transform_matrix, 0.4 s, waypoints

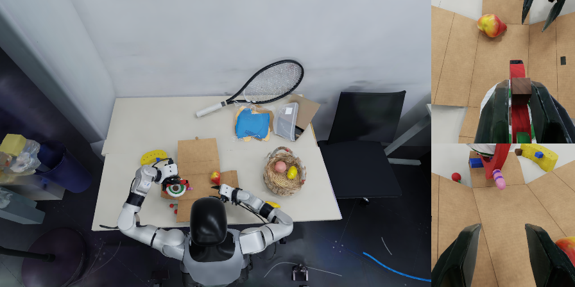R 253 -4 78, 30 91 -30, 95 -29 8, 37. L 282 137 182, 8 -69 -72, -99 -12 0, 14. Camera -118 -13 1174, 50 -2 -86, -5 -100 -1
right matrix: 0.012 0.954 0.299 0.253 0.311 -0.288 0.906 -0.004 0.950 0.082 -0.300 0.078; gripper: 0.037
left matrix: 0.086 -0.993 0.083 0.282 -0.716 -0.120 -0.688 0.137 0.693 0.000 -0.721 0.182; gripper: 0.014

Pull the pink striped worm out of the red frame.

right matrix: -0.049 0.999 0.013 0.281 0.432 0.009 0.902 0.046 0.901 0.050 -0.431 0.085; gripper: 0.035
left matrix: 0.079 -0.993 0.087 0.281 -0.715 -0.117 -0.689 0.136 0.695 -0.008 -0.719 0.184; gripper: 0.000
